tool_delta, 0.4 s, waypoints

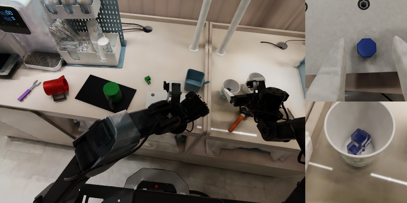R 360 652 388, -10 50 86, 99 0 11, 94. L 72 613 305, 3 73 69, 100 1 -5, 41. Camera 762, 0 89 45, 100 0 0

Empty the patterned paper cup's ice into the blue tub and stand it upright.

R470495535506499497499 L499501499500500500499
